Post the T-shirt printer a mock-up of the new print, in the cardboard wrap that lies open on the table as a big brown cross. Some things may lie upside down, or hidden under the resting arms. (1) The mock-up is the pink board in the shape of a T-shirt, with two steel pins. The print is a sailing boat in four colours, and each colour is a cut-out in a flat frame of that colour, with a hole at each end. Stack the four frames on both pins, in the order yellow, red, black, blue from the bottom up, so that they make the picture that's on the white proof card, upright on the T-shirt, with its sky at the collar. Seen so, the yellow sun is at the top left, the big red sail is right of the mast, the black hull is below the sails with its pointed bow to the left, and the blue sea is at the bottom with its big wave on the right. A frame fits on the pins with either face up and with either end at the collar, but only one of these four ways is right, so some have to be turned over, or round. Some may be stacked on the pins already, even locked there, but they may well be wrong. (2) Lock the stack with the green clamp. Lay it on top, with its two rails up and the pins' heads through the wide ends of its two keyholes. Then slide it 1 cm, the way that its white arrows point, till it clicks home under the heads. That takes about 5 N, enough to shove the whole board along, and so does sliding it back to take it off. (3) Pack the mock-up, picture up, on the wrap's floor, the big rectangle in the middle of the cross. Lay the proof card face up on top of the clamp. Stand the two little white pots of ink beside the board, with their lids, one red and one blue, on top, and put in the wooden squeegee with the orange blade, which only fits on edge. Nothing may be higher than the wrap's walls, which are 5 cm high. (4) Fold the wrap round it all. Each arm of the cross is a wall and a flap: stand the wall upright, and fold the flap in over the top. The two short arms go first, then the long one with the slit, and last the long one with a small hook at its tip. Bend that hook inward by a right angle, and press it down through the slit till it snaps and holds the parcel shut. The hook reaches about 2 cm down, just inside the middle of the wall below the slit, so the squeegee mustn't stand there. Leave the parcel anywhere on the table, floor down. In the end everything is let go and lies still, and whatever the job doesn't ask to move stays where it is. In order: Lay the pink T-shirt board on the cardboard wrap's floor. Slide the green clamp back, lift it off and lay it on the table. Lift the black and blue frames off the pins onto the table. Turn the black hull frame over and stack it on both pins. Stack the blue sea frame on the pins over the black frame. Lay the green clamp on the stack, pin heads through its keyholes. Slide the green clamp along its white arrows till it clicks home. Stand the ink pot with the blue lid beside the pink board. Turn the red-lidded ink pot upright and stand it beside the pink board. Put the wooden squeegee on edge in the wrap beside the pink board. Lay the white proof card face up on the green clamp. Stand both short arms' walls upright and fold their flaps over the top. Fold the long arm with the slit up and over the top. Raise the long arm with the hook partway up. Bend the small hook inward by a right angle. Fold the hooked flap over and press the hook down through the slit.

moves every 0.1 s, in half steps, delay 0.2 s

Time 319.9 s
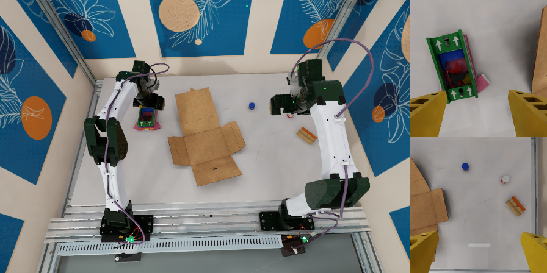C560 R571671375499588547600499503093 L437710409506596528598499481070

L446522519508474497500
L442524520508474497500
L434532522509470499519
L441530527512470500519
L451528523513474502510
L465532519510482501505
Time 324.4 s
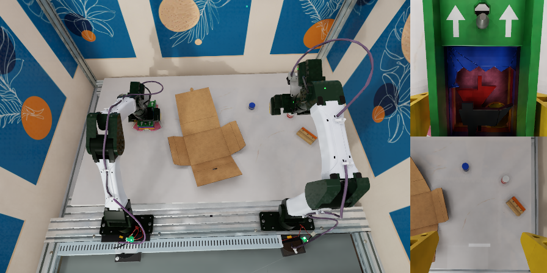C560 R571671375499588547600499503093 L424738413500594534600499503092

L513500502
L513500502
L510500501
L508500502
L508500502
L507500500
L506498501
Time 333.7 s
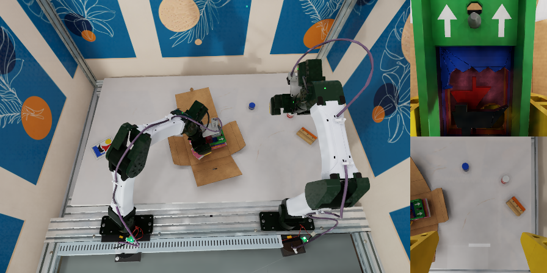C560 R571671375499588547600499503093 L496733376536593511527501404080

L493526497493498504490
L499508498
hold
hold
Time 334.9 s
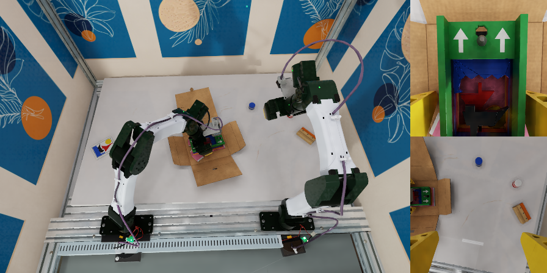C560 R565675375490590542597498526093 L497733378536593510528500404092

R449546508492454503500 L477414481502498492500
R444546509492450503500 L468426475503500479500
R435554509492442503500 L460432473504500469500
R431558510493438504500 L465434482509502461500
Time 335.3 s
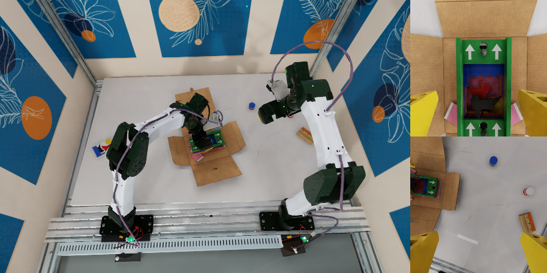C560 R560679376484591538591499542093 L496724378538592511528499404092

R429558506494436506500 L478438490517506459500
R430556505495436508500 L487442494521508459500
R432552504495440508500 L498484497519510470500
R436550502496442509500 L506522499516508481500
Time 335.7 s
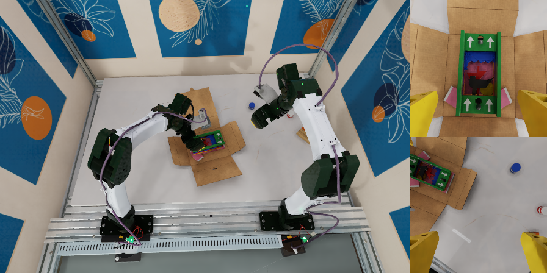C560 R551687378473592529574501567093 L489717375554583513531495405092

R445544499495452508500 L510540501513508490500
R442546498496450509500 L508526502510506494500
R437550497497446511500 L508512505510504496500
R431556498497440514500 L504508500506504499500
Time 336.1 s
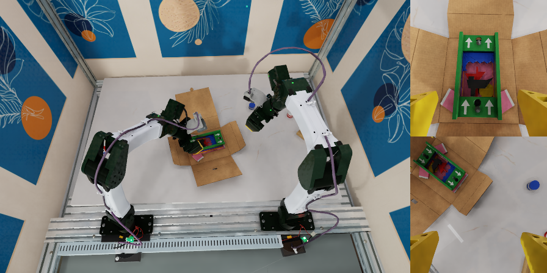C560 R544691379465591522557502582093 L489721374561578516529497404092

R427560496497438514500 L500510496
R427560496498438515500 L497512492
R424554495500438519500 L497512492
R424550495501438521500 L497512492
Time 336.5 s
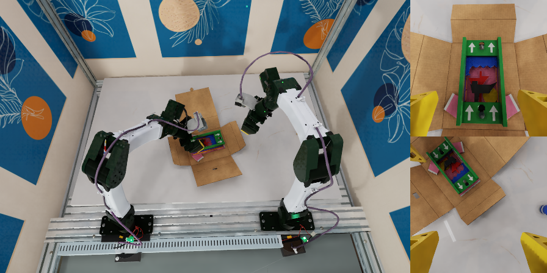C560 R536699381457590511533504594093 L490720376563576518528499404092

R425548497502438522500 L499508494
R423544498504438526500 L500506496
R423538501505440527500
R422536499506440529500
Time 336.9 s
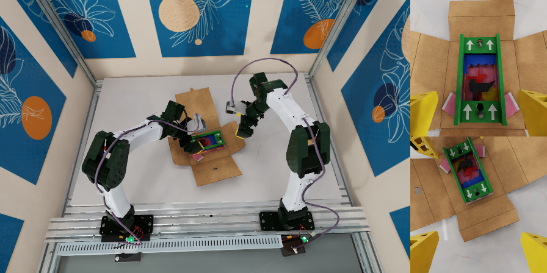C560 R527708381450587498506505600093 L489722375562577517527499404092

R421536497507442531500
R441526492503456524500
R459530488500472519500
R474532488498482513500
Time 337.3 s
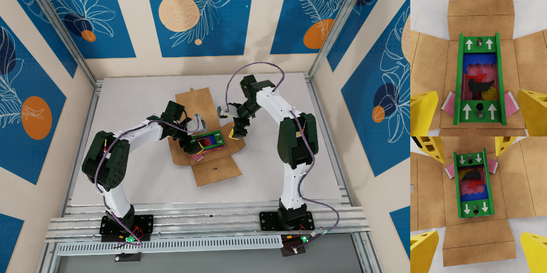C560 R518715383443582489480500598093 L489722375562577517527499404092

R478538488497488511500
R482548483491490508500
R484552477487492506500
R485548479487494506500
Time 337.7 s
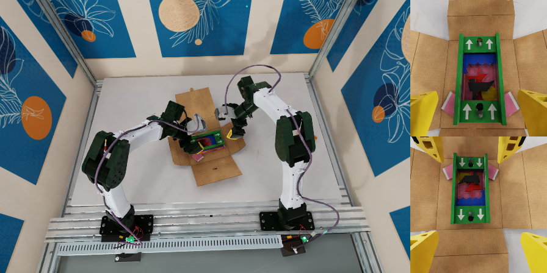C560 R517717384441580490476494597093 L489722375562577517527499404092

R485542476487494506500
R485540476487494506500
R485540476487494506500
R484542474485494507500
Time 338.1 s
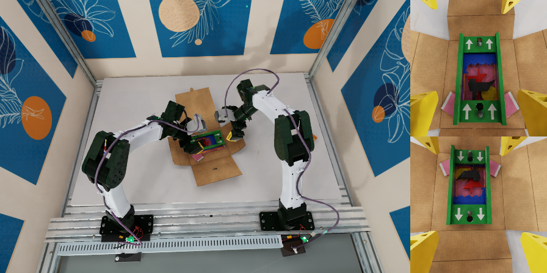C560 R517720385441580490475494597093 L489722375562577517527499404092

R486536473484494505500
R486530473486494504500
R488524472486494504500
R487522471486494504500
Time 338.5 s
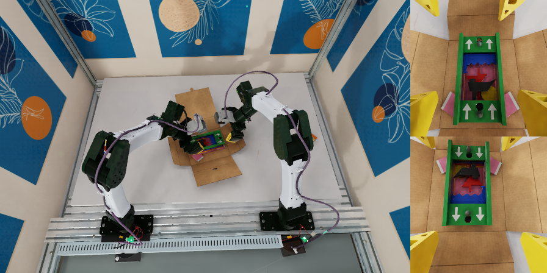C560 R516723385441580490475494597093 L489722375562577517527499404092

R487522471486494504500
R488522470484494505500
R489520474486494504500
R493514481489496502500
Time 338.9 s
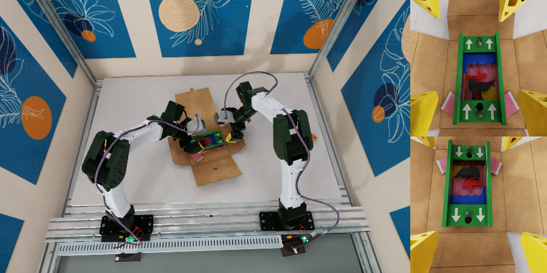C560 R516724384440579488474495596093 L489722375562577517527499404092

R498504485494498501500
R500498488
R502498492
R502494496
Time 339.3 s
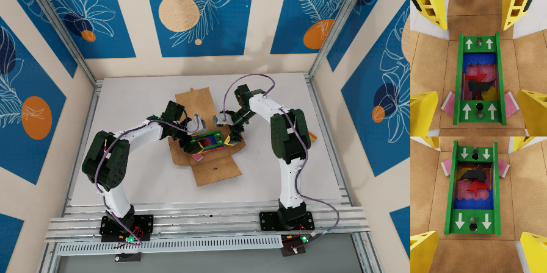C560 R515726382439578484473498596093 L489722375562577517527499404092

R502494499
R503494501
R501494502
R501494502
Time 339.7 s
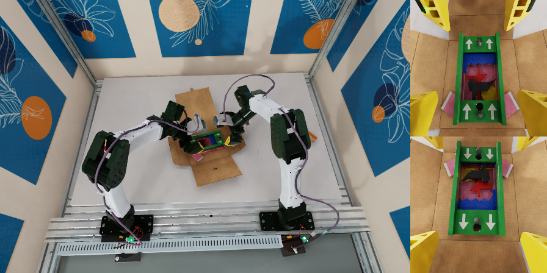C560 R515726381439578483472499596093 L489722375562577517527499404092

R501494502
R502496503
R501496502
R501496502
R499496503
R490514499 L502512499
R482530494 L505522497
R477538493503502501500 L505528497
R478528502 L506518499
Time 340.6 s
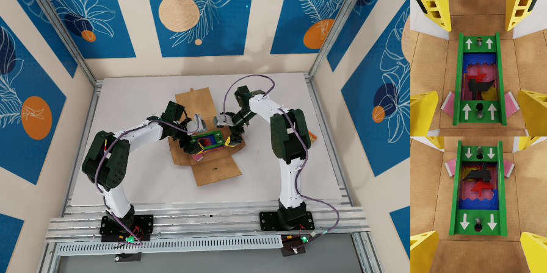C560 R514728380440578482472501596093 L489723374562577517527499404092

R482524513506506501500 L508510502
R487524517506506501500 L508506505
R491528515503506501500 L507510503
R491530512 L506512501
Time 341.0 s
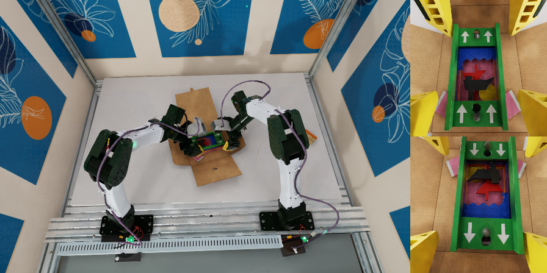C560 R512731378440578482471500596093 L489727374562577516527499404092

R490532511 L506510501
R491538508 L506508501
R491542505 L506506501
R494542506 L504508502
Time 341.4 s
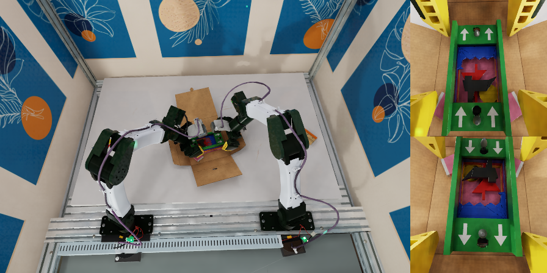C560 R512733379439577484472498596093 L489729374562577516527499404092

R494538506 L504504502
R494532506 L503502501
R494528506
R496528505
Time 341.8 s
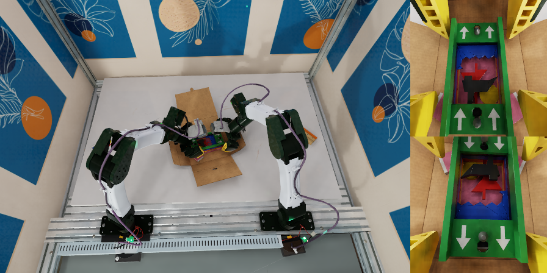C560 R511735379439577484472497596093 L489730374562577516527499404092

R496528505 L503498501
R497524502 L504496502
R497514502 L503498501
R499504503
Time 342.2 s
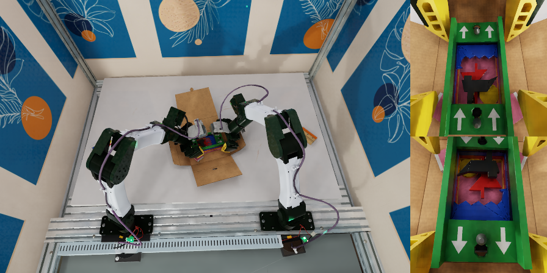C560 R511738379439577484473499596093 L489730374562577517527499404092

hold
hold
hold
R501500502502500499476 L501498502500502500468
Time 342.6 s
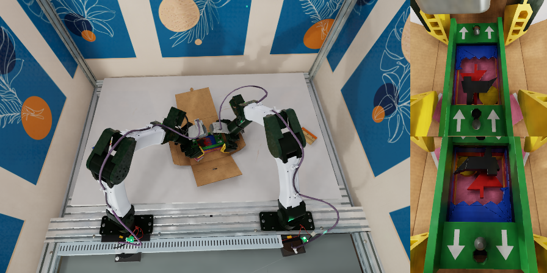C560 R511738379439577484474499596093 L490730374562577517527499404092

R501502502502500499476 L503498501500502500468
R501502502502500499488 L501498502500502500484
R501502502502500499490 L502498499500502500490
R503502501502500499490 L502498499500502500490
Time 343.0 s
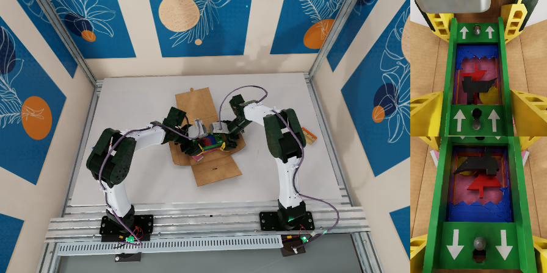C560 R511738380439577484474499596080 L490730374562577517527499404072

R501500502502500499490 L501498502500502500490
R502502499
R502502499
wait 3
R503502498 L496498500
L489498502502500499490
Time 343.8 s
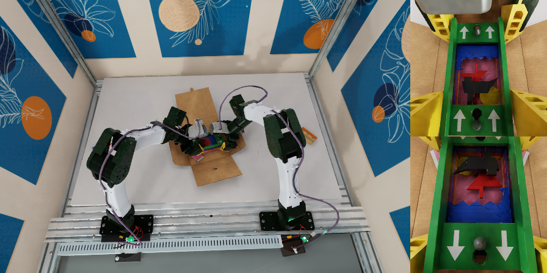C560 R511738380439577484474499596080 L490730374562577517527499404072

L487500501
R506502501 L487498498
R508502502 L485494498
R508502502 L482496497
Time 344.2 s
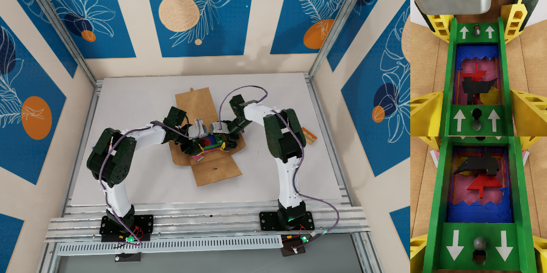C560 R511738380439577484474499596080 L490730374562577517527499404072

R508502502 L482496497
R507502503 L482496497
R507502503 L482496497
R507502503 L482496497
R508500505 L483496496
R507500503 L486496497
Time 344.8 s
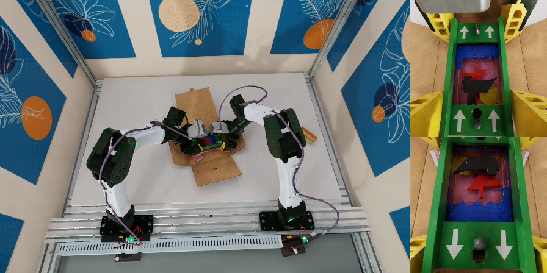C560 R511738380439577484474499597080 L489730374562577516526499404072

R506500501 L486496497
R507502500 L489496497
R508500502 L492496498
R511502503 L494496499
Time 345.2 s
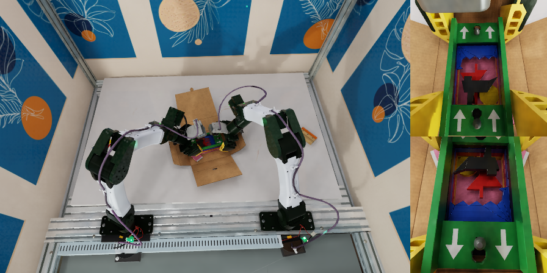C560 R510738379439577484473499596080 L488730374563576516527499404072

R511502503 L496496500
R511500503 L496496500
R511502503 L496496500
R511502503 L496496500
R509500504 L496496500
R508500502 L497496502
R508502502 L497496502
R508502502 L497494502
R507500500
L508498502
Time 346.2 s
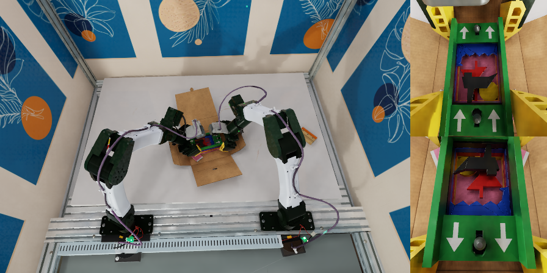C560 R510738380438577484473499596080 L487730374562577516527499404072

L508498502
L508498502
L513498502
L516498499500496500490
L514498500
L512498504
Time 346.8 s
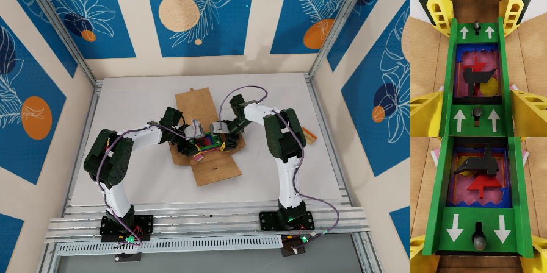C560 R511738380438577484473498596080 L487730373562577516526499403072

L510498505
L510498505
L510498505
L509496506
L509496506
L509496506
L508496505
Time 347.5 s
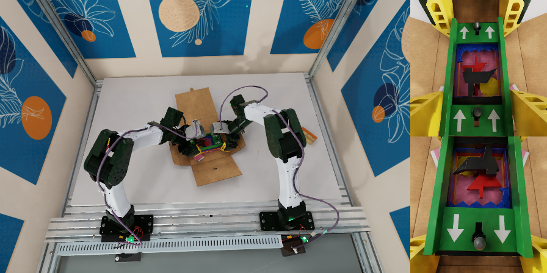C560 R511738379439577484473499596080 L487730373562577516526499404072

L506498506
L503498505
L502498503
L504498502
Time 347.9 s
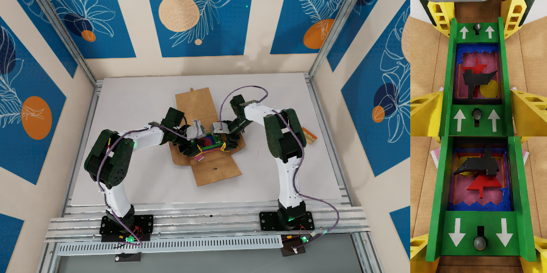C560 R511738379439577484473499596080 L488730373561577517528499404072

L504498502
L504498502
L504498502
L504498502
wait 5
L503498501
hold
hold
hold
hold
L502498499502504499490
L503498498
hold
hold
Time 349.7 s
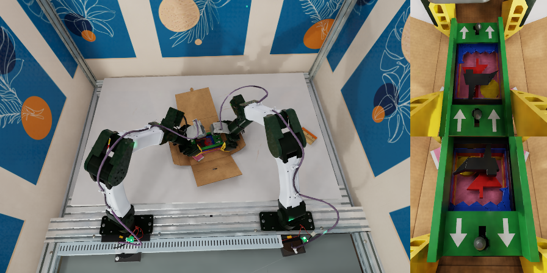C560 R511738379439577484473499596080 L488730373561577518528500404072

hold
hold
L502494499
L502490499
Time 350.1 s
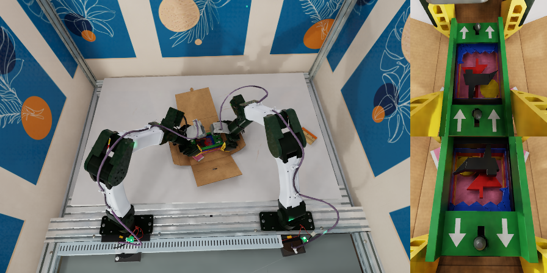C560 R511738379439577484473499596080 L488730373561577518527500404072

L502484499
L502480499
L502480499
L502484499
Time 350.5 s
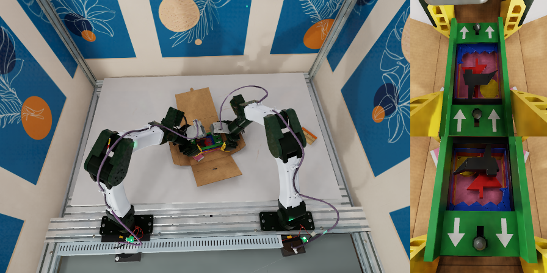C560 R511738380439578484473499596080 L488729373561577517527500404072

L501486497
L501486497
L501486497
L501486497
L501486497
L501488497
L499490498
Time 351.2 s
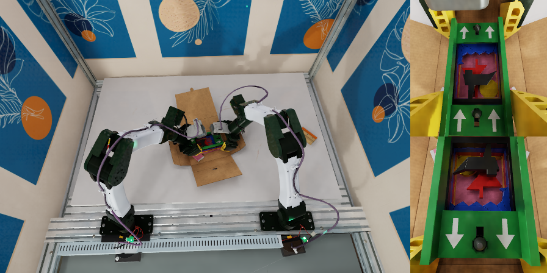C560 R511738380439578484474499596080 L488728374561577517527499404072

L498494497
L494506494
L493512493496500505490
L493514493496500505490
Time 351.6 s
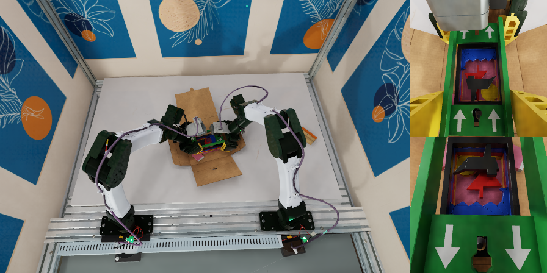C560 R511738380439578484474499596080 L489725374563575518526501404072

L493514493496500505490
R498500501498500501514 L493492493496500505490
R498500501498500501514 L493470493496500505490
R500478500498500501510 L493446493
R503456493 L495428496
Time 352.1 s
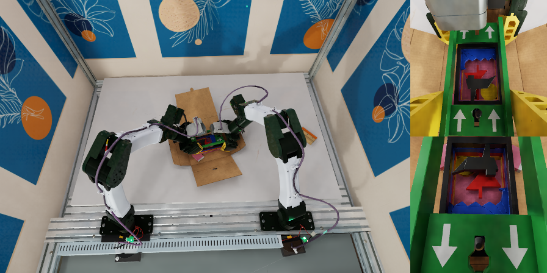C560 R511738381439578485474497596092 L489725374563576517526500403072

R507444493 L470434505
R506432494 L443452514494498506490
R507428496 L425454523497500507490
R504432495497502507500 L431462522496500505490
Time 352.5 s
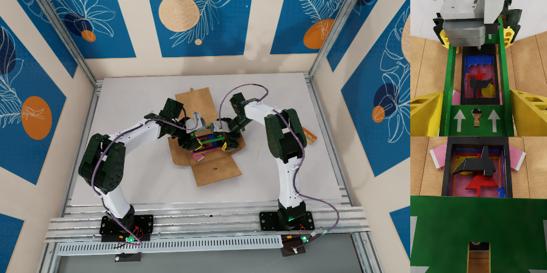C560 R512736381442580485473498596092 L487715375562577517526501403072

R507426496498502508500 L430472515494500506490
R511426491495500508500 L425470520495500503490
R513422494495500508500 L417468525495500503490
R508426497497500511500 L436480511492502503490
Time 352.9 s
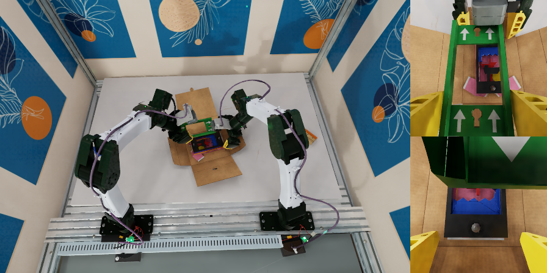C560 R514731381443581485473499596092 L477709381560578519527503404072

R510424496497500511500 L439492507489504502490
R509422495496500512500 L435504505485506502490
R512416497497500511500 L418506516485504502490
R507424496498500513500 L435518512485502502490
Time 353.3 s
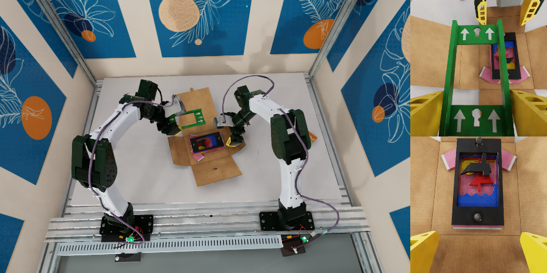C560 R517727382444581485473499596092 L468703385560577522528506404072

R517434489500508507500 L436532507481504500490
R524440485504514502500 L437538504480504498490
R533444484506522499500 L423538517482504497490
R525454487503520501500 L436536511482502497490
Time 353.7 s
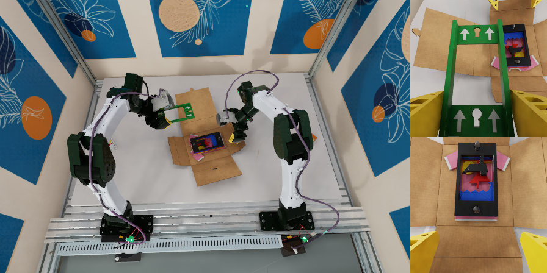C560 R520721383445582487474497596092 L456700391559577522527507404072

R525462494504522500500 L441544508483502496490
R528468499504526500500 L444556504482504494490
R535470495505530497500 L435564512483502492490
R523466500506524501500 L444558509484500493490
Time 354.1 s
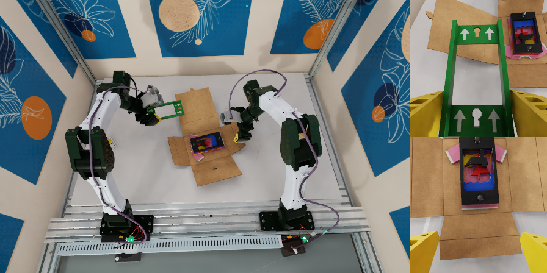C560 R526719381449586494481496598092 L445702396559577523528508404072

R523464502508524502500 L459570502484500493490
R524466501510526501500 L473582498486504492490
R531468497510530501500 L471600502486502492490
R522466501509524504500 L471594499486500492490
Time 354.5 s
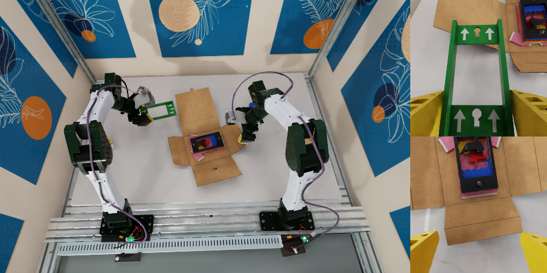C560 R532717380454589503491492599092 L438708399559577523528507404072

R521464503509526504500 L478602495486498492490
R522468505511528503500 L490604492489500493490
R526470500511528503500 L496612493489500493490
R521468503509524504500 L495604491489500493490
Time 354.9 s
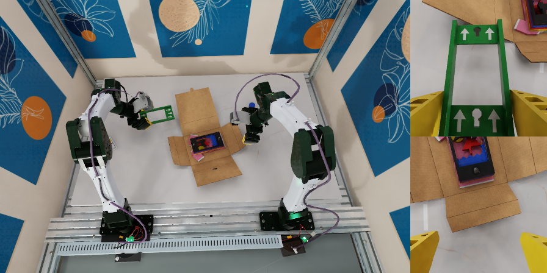C560 R537715380460591511501488599092 L434718400560577522528505404072

R525466506512528504500 L495578491489498493490
R528470504514530503500 L496550490490498495490
R531470500514530503500 L495538489490498495490
R518468506513524506500 L496538486487498494490
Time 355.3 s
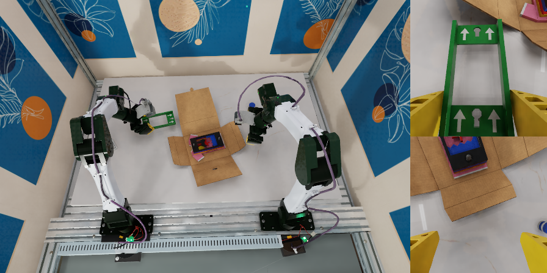C560 R543714379466592519512484598092 L434727401560577522528505404072

R512470509511520507500 L497538483486498492490
R509476506510520508500 L496538482486498492490
R512476504510520508500 L497534483487498494490
R512474504510518508500 L498526485491498496490
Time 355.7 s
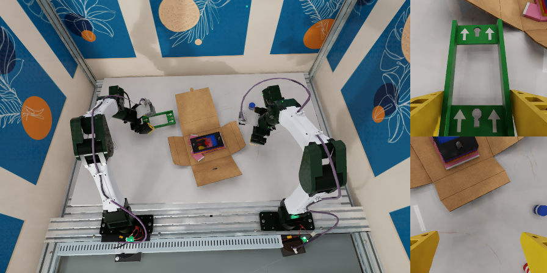C560 R547712379471592526520479596092 L434728401561576521528504404072

R510470505512518509500 L501512490
R510472505512518509500 L501502494
R505474504511516510500
R500476507509512511500
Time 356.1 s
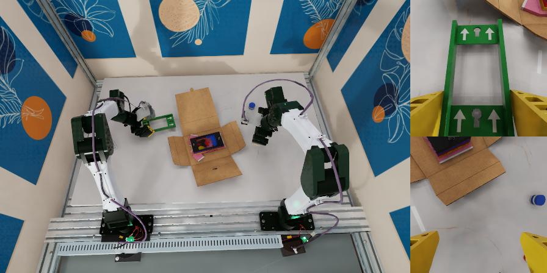C560 R550712378475592531526476594092 L434731399562576519529500404072

R495478508507508512500
R493480507507506512500
R491480505507504512500
R491480505507504512500
